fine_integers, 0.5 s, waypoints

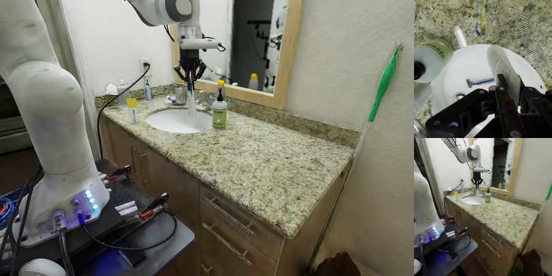R 485 57 202, 0 -1 -100, -91 41 -1, 14. Camera -82 -566 382, 66 61 -44, 69 -73 1
48496,5700,20233,17026,-26351,173,1423

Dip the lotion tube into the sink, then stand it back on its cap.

43754,87,20380,17070,-26340,104,13
